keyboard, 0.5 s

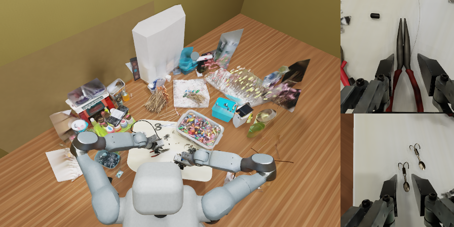R 23 1343 472, -57 81 11, 20 0 98, 20. L -57 1344 589, 47 87 15, 29 0 -96, 30. Camera 1370, 0 82 57, 100 0 0

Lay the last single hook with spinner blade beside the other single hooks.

R> d54 r40 s11 z81 L> d56 r12 w36 e2 j1 x9
